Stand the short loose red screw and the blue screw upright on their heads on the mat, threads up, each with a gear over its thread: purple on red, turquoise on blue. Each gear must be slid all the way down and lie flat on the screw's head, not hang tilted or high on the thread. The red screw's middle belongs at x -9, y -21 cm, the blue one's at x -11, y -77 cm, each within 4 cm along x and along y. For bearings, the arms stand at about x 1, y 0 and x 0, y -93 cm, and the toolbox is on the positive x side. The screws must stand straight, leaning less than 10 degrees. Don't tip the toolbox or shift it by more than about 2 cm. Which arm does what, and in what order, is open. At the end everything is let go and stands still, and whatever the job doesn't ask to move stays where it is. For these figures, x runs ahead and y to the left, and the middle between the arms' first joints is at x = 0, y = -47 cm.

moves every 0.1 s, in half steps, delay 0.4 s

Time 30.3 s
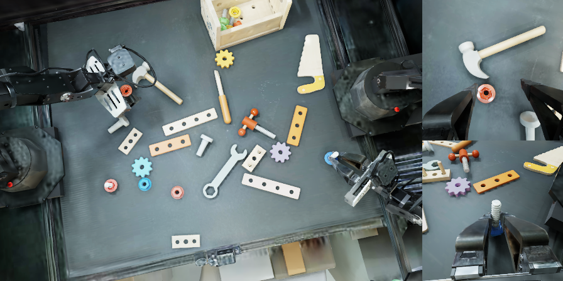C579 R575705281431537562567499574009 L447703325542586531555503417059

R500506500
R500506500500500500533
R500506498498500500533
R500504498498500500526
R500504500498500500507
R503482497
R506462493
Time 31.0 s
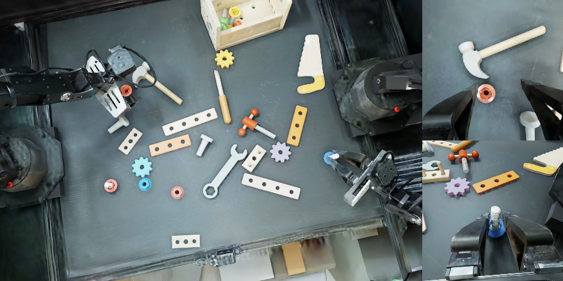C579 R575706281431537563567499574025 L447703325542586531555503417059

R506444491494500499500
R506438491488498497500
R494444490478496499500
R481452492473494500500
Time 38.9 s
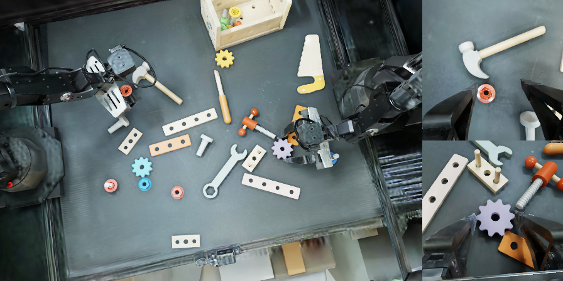C579 R545710286425564484478499598053 L447703325542586531555503417059

R409444474502518509490
R411450475503518507490
R413454475503516503490
R415456476503516503490
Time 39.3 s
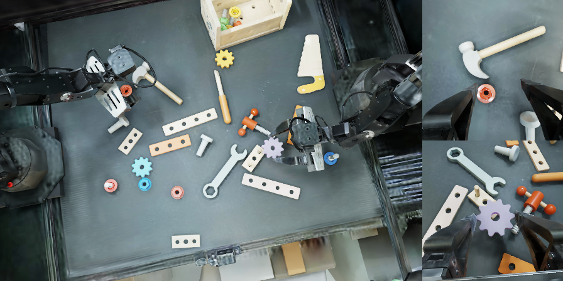C579 R535700284420559491485495599053 L447703325542586531555503417059

R417456476502514500490
R417458476502512500490
R419458476500510498490
R419458476498510498490
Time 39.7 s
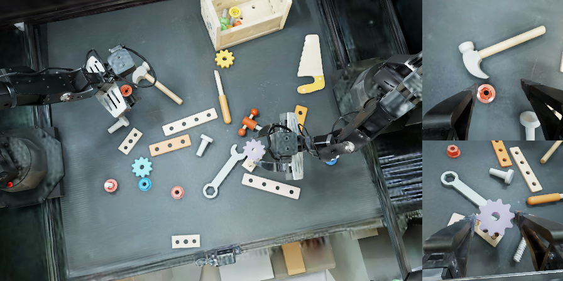C579 R523696282420560502493488599053 L447703325542586531555503417059

R420458475497508497490
R420458475497506497490
R420458473495504497490
R420458473493504496490
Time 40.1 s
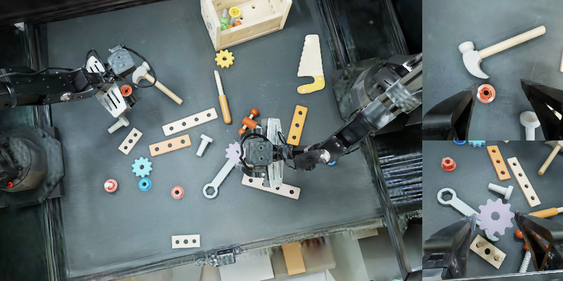C579 R512693280424564510498483598053 L447703325542586531555503417059

R418458472492502498490
R418458470492500498490
R418458470490498498490
R416456470490496500490
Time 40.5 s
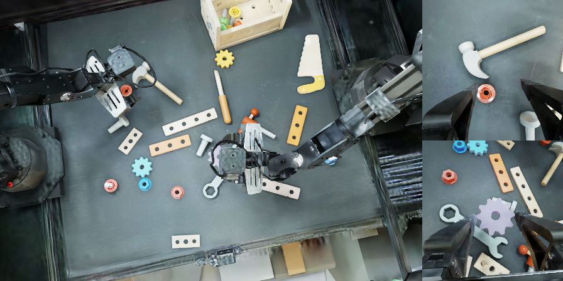C579 R502691278429569513498480598053 L447703325542586531555503417059

R416456470487494501490
R415454469487494501490
R413454469487492503490
R412452471485490503490
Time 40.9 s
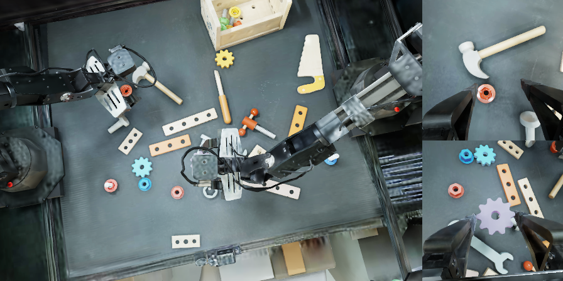C579 R491691274434575511495481598053 L447703325542586531555503417059

R412452471485490505490
R410450472484490507490
R409450474486488509490
R410448472483486511490
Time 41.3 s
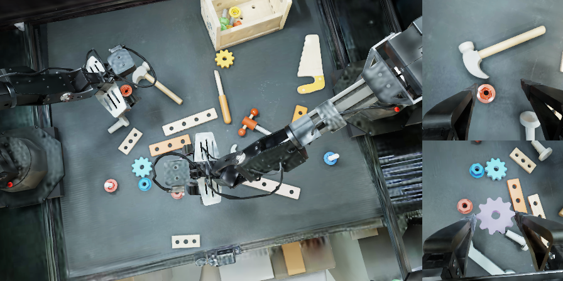C579 R480691270438579504487485598053 L447703325542586531555503417059

R409448476483486513490
R409448478483486515490
R408444480484486517490
R408446482484486517490
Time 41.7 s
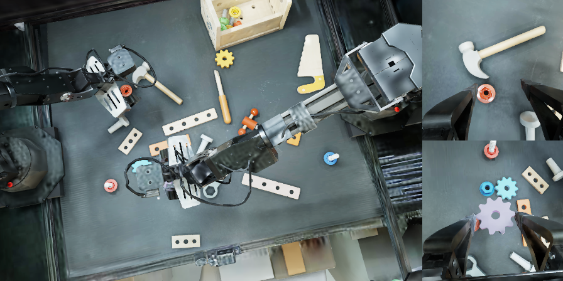C579 R468691266441580494478490597053 L447703325542586531555503417059

R410446483484484519490
R410444489483484521490
R411446493485486523490
R415446496485488523490
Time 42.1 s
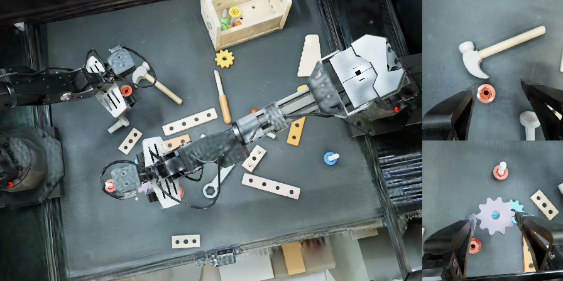C579 R456693263441579483467496594053 L447703325542586531555503417059

R435442496488492520490
R445442498490494520490
R449442497491494521490
R451446498492494519490
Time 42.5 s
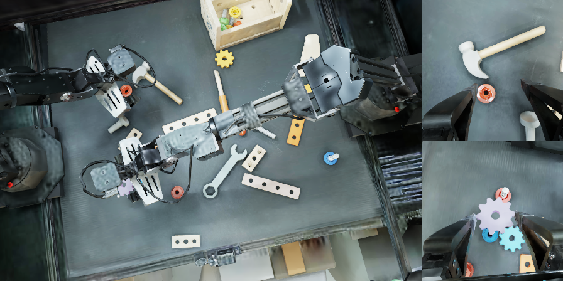C579 R445695261440575472457499590053 L447703325542586531555503417059

R457440499492496517490
R465440503493498515490
R471442500493500515490
R474444498495500515490
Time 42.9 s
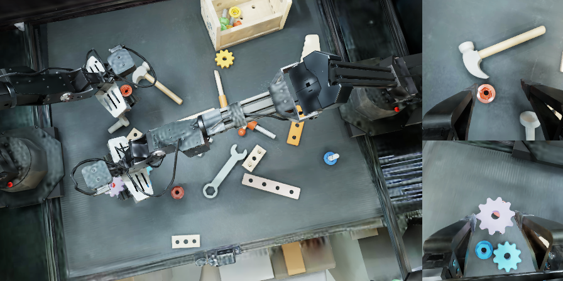C579 R438698261439572466452501588053 L447703325542586531555503417059

R473446500495500515490
R476446499495500513490
R473442500495502513490
R475440503495502513490
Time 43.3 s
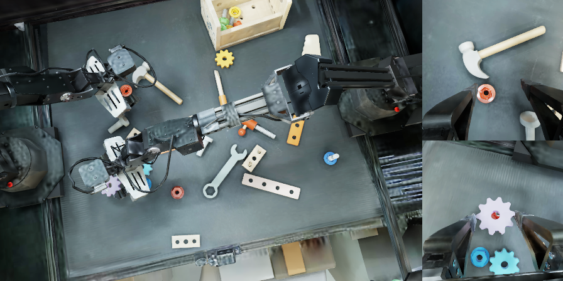C579 R436700261439571464450501587053 L447703325542586531555503417059

R477440501495502513490
R479440502497502514490
R481440502497502512490
R481440502497500512490
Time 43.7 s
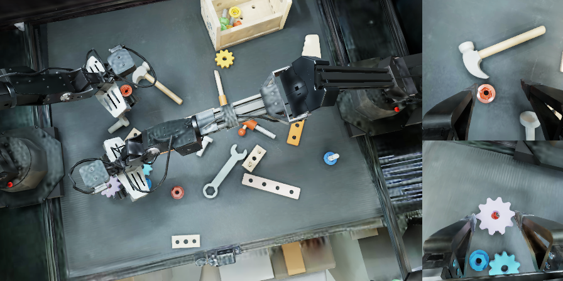C579 R435702261439570463449501586053 L447703325542586531555503417059

R481440502496500511490
R483442502496502511490
R487454501498502508490
R492460498499500506490
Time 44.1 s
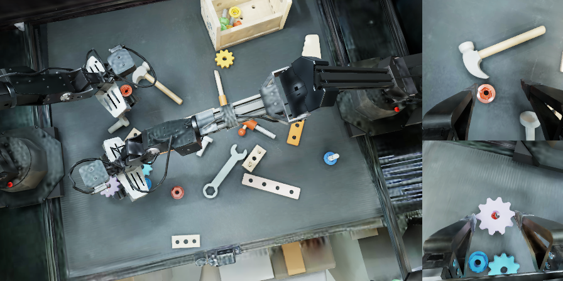C579 R435701261438569463449501586053 L447703325542586531555503417059

R495466497
R498478498
R498488498
R500496498
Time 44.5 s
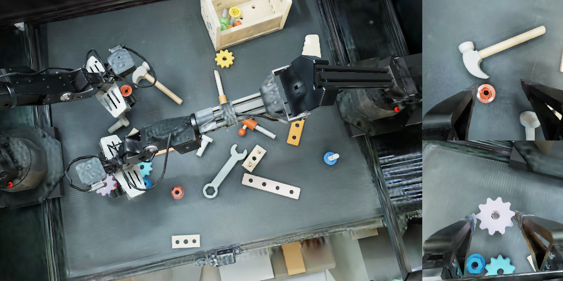C579 R433698262436568463450500586053 L447703325542586531555503417059

hold
hold
R498510498
R498518498
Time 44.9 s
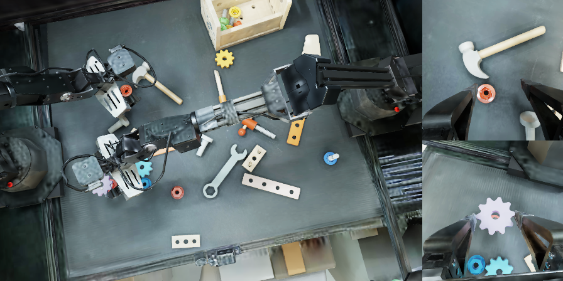C579 R433695262435566462450500586053 L447703325542586531555503417059

R498522498
R500530500
R502534498
R502542498
R504544499
R506552499
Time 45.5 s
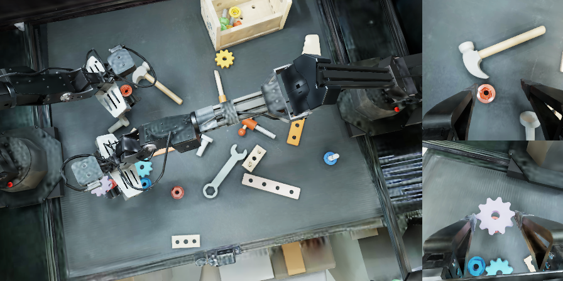C579 R432694261434565462450500587053 L447703325542586531555503417059

R506556499
R508558500503498495490
R508552500503498495490
R510550502504500493490
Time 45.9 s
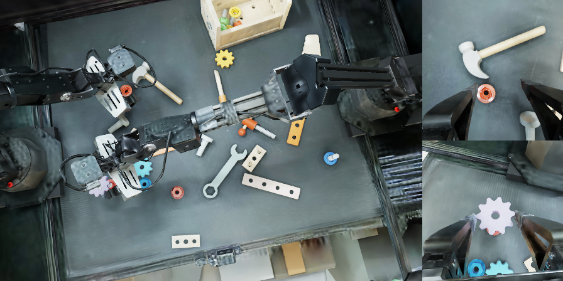C579 R431693261433564462450500587053 L447703325542586531555503417059

R510548500502500492490
R510548500502498492490
R510548500502498492490
R508538502503500495490
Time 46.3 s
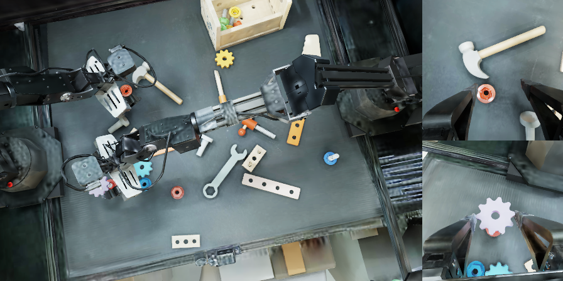C579 R431694261432563462450499587053 L447703325542586531555503417059

R506524501
R502510500
R500506502
hold
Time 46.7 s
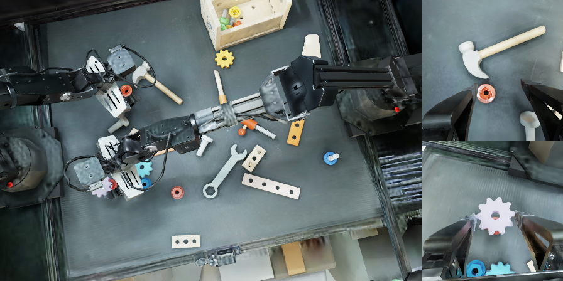C579 R432698261434565462450500586053 L447703325542586531555503417059

hold
hold
hold
R502500500
